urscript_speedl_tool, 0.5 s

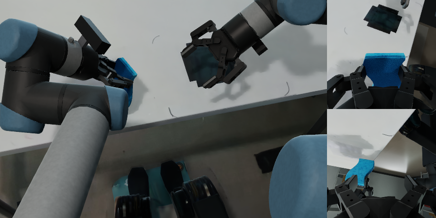R 74 714 499, -75 54 -38, 51 12 -85, 85. L -103 729 497, 55 79 29, 56 -9 -82, 56. Camera 860, 0 87 48, 100 0 0

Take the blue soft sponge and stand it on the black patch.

speedl(in_tool([0.007, 0.036, -0.048, 0.04, 0.28, -0.11]), a=5) # right
rq_move(0) # right
speedl(in_tool([-0.037, -0.009, 0.014, 0.05, -0.45, -0.05]), a=5) # left
rq_move(205) # left
